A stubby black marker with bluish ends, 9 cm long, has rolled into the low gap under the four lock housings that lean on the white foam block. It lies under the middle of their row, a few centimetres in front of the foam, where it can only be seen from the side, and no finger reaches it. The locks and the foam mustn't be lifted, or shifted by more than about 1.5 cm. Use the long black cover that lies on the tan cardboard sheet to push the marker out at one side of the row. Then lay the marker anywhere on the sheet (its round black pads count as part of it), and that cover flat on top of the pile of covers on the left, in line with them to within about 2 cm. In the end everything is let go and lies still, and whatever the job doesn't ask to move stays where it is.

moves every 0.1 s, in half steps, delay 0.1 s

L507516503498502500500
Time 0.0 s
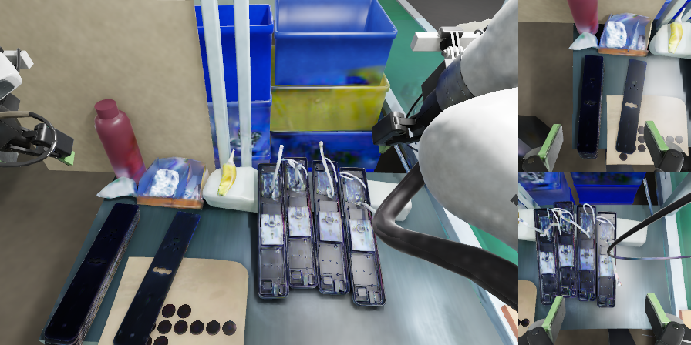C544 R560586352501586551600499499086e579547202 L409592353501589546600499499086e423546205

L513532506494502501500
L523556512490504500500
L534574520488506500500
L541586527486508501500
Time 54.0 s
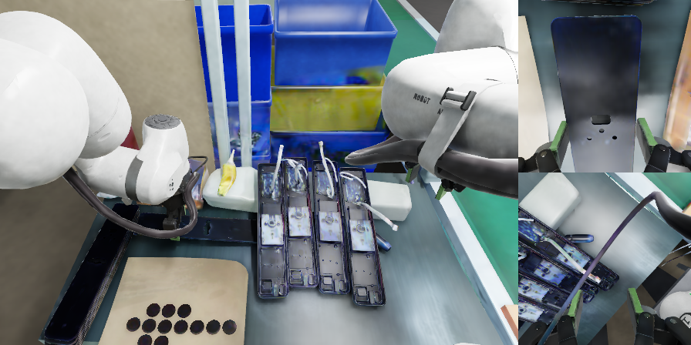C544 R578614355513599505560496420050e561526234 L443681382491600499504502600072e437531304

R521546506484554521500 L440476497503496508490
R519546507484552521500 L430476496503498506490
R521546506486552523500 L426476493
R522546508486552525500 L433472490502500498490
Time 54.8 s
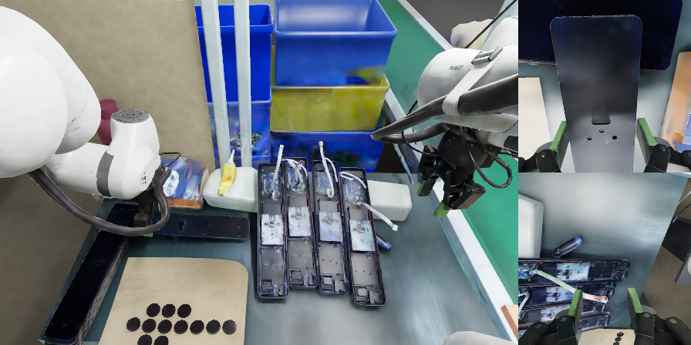C544 R586628356490599491515492401050e565521253 L426678384491600498501502600072e432530303

R526550518498554525500 L510460486503502483490
R527550515500554524500 L512472486504502491490
R527552513500554522500 L514480487
R526554509502554522500 L512484488
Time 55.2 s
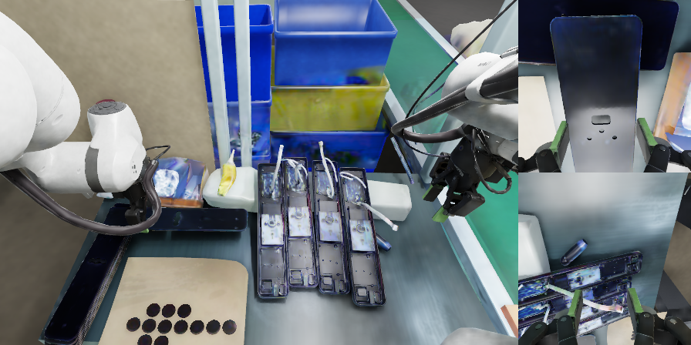C544 R590635358476597494491492401050e569520260 L425674383498600499502501600072e429528300

R526556508504554522500 L508484490
R518564509506554521500 L505484493
R510572510506552521500 L501488496
R494582511508550521500 L500492498
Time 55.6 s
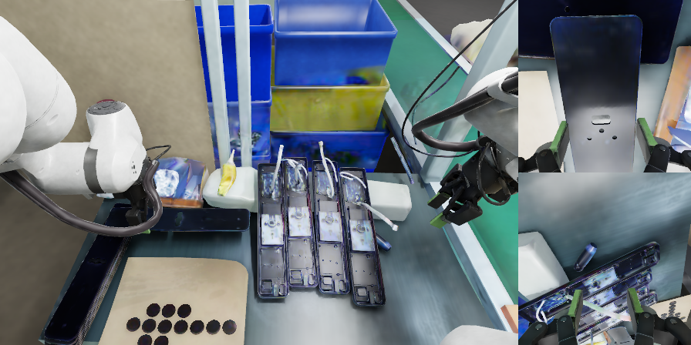C544 R594643360464593504467492406050e574519265 L426673382500600499502501600072e428527299

R482590511508546519500
R479580508507534515500
R475582509508532513500 L501504504
R472584511510532512500 L499506504
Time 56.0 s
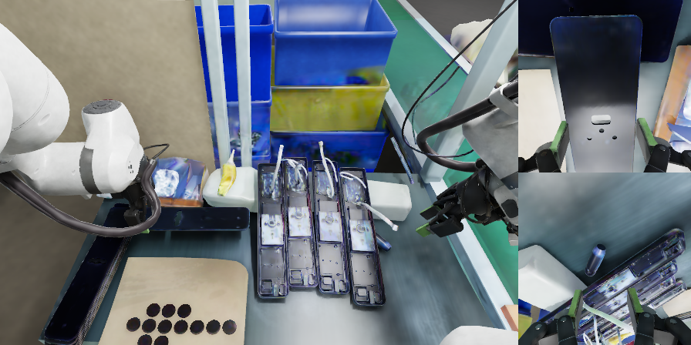C544 R592654363457589516448491415050e578520272 L426672381501600500502500600072e427526297

R474578511510530512500 L499504504
R477576506508526509500 L499504504
R483566505507522507500 L498504502
R487556504505518505500 L498504502
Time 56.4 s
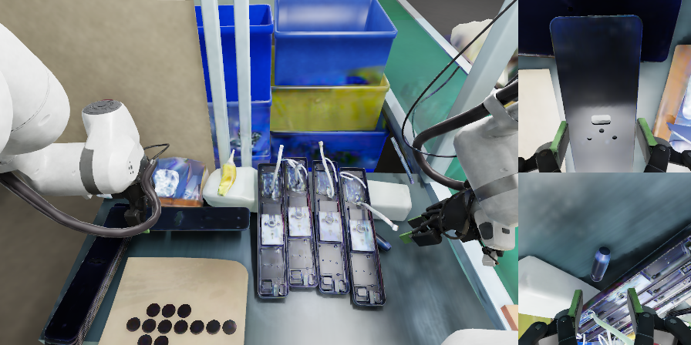C544 R587665365454584528436491423050e581521280 L427672382501600500502500600072e427526297

R488548502505516503500 L498504502
R491538504504514501500 L498504502
R493530505504510501500 L498504502
R493526505502508500500 L498502502
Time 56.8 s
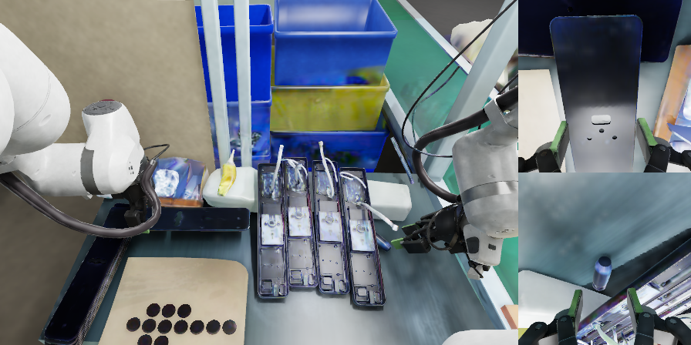C544 R585671366454582534431491428050e584523286 L426672382501600500502500600072e427526297

R495522507502508500500
R495522507502508500500
R493524505502508500500 L501498504
R495520505502506500500 L501498504
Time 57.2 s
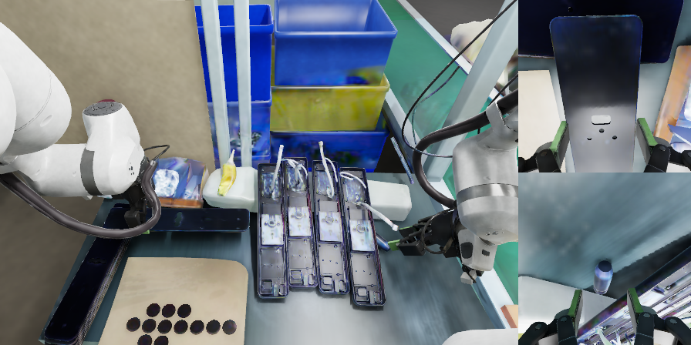C544 R584674366454581537428491431050e585524289 L426672381500600500502500600072e427526297

R496516503 L501498504
R500510502
R500506502
R500504502
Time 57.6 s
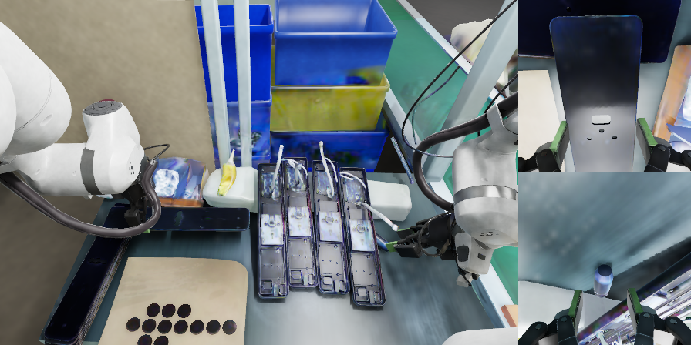C544 R584676367453580538428490432050e586525291 L426672382500600500502500600072e427526297

hold
hold
hold
hold
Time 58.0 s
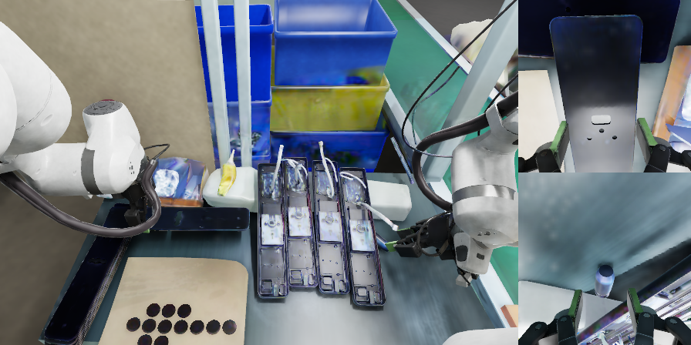C544 R584676367455580539427491432050e586525291 L426672382500600500502500600072e427526298

hold
hold
hold
R498504502500502500494 L495500497498504500490
R497508505500502500494 L491500497498510500490
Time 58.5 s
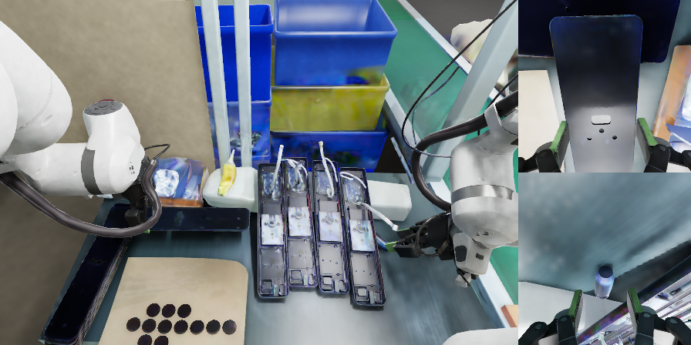C544 R584676367455581539427491432049e586525292 L427672382500600500502500600072e427527298

R493516507500500500492 L481502493498524500490
R490522512 L472502491498536500490
R488526514 L461502489498546500490
R488528514 L453502486498550498490
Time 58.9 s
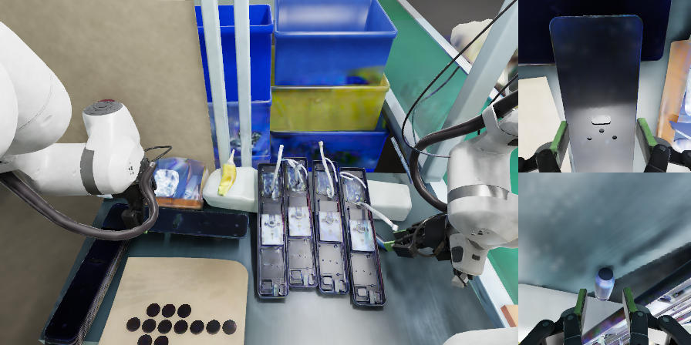C544 R583678368455580539426492433040e586526294 L425673382500600500514500599072e427527298

R488528514 L450500485500554498490
R490526512 L452500480500554498490
R492522512 L458502479500556498490
R492520512 L461502477500556498490
